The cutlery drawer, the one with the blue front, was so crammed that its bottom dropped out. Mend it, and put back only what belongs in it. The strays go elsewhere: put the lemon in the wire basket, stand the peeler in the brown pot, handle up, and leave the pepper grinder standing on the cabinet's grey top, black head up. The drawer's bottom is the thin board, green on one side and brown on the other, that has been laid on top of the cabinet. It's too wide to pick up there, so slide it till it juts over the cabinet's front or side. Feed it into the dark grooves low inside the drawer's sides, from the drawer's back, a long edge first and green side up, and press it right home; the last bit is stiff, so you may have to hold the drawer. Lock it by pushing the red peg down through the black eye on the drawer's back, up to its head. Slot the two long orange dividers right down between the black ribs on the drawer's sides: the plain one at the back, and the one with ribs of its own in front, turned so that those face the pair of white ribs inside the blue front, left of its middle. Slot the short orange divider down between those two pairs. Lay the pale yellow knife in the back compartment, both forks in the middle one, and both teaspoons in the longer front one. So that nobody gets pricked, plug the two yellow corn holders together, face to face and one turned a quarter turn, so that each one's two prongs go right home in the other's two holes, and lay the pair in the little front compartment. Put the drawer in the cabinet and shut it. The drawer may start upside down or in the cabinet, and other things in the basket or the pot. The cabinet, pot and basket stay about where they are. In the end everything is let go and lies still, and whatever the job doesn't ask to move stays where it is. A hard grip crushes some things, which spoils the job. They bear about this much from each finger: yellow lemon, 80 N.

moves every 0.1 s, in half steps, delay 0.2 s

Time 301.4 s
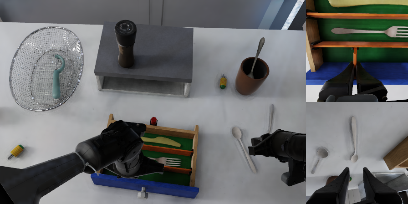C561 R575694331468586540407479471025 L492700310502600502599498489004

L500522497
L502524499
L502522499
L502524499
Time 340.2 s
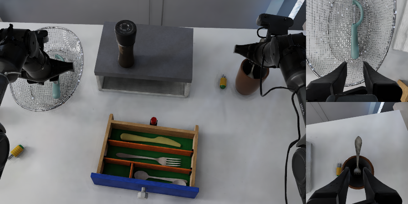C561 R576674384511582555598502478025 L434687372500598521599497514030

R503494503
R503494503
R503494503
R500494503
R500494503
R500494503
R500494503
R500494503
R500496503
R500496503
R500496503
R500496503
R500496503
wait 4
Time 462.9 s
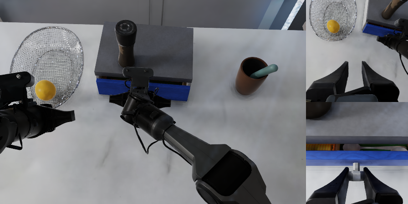C561 R496704368506579562600499491026 L449654328513583554598481506025

R503490526507500502490
R502488524507500502525
R502490524507498502525
R500490523507498502520
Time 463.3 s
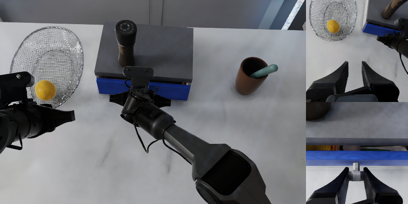C561 R496704368506579562600499491028 L449654328513583554598481506025

R495494517507496502500
R493496516505496503500
R493496516505496503500
R491496515505496503500
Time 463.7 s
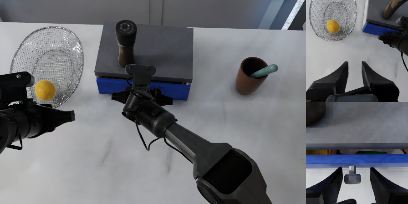C561 R497703369507578562599499490049 L449654328513583554598481506025

R492486509505498503500
R491476505505498503500
R489454493505496503500
R487436480507496505500
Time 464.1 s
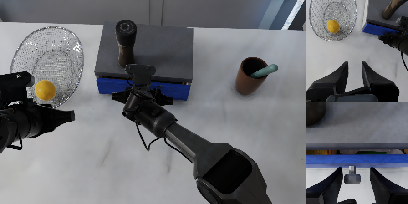C561 R498703369508578562599499490049 L449654328513583554598481506025

R483430470505496503500
R482432465503496503500
R480454472501494502500
R481472479500494503500
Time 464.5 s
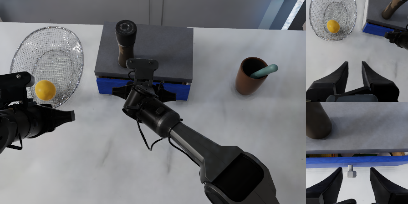C561 R498691366508577564599499488049 L449654328513583554598481506025

R484490490
R486500496
R484504500
R484506503503496503500
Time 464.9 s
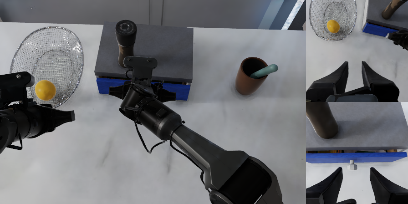C561 R498685363508577563599499489049 L449654328513583554598481506025

R484506503503496503500
R484506503503496503500
R484506503503496503500
R484506503503496503500
R486506501
R487506503
R493506503
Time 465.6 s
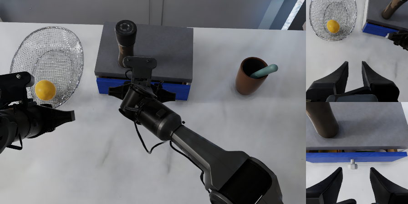C561 R497685363507577563599499490049 L449654328513583554598481506025

R495504504
R495504504
R495504504
R495504504
R495504504
R495504504
R495506504
R497504503
R497504503
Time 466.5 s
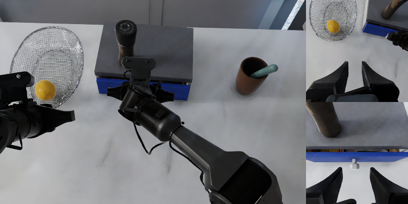C561 R496685362506577563600500491049 L449654328513583554598481506025

R500506503
R500506503
R500506503
R500506503
R500504503
R500508503
R500512503
R499516506
R499522506
R502522506
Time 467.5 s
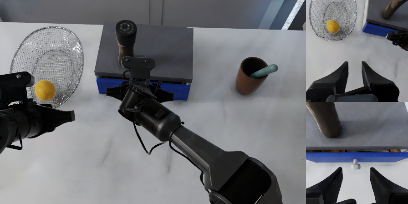C561 R496686363505577564600501491049 L449654328513583554598481506025

R502522506
R502522506
R503522507
R503522507
